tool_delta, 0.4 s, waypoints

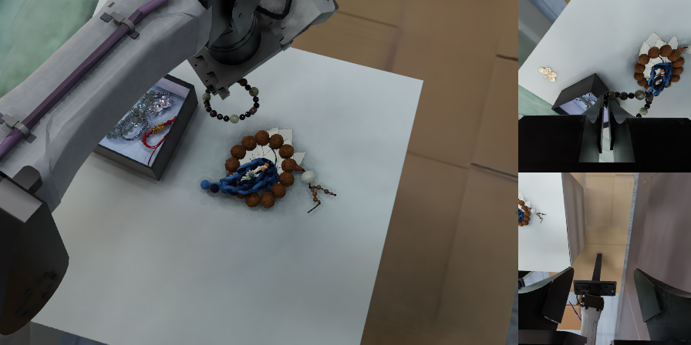R 296 450 50, 12 88 45, 97 0 -26, 87. L -42 655 282, 12 98 16, 55 7 -83, 5. Camera 755, 0 97 26, 100 0 0

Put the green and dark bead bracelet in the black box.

R500500500 L419426496513481496495
